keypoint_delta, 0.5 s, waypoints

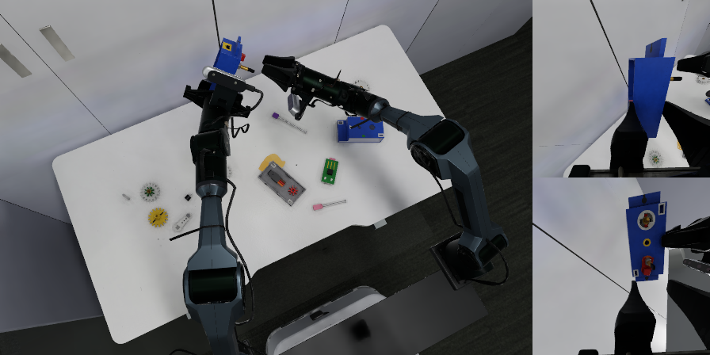R 25 852 502, -93 -25 25, -5 -60 -79, 51. L -83 848 452, 1 51 86, 93 31 -19, 46. Camera 1229, 2 96 27, 100 -2 0

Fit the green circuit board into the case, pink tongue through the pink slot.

R537484508525582526513524596 L500500500486495503514505497
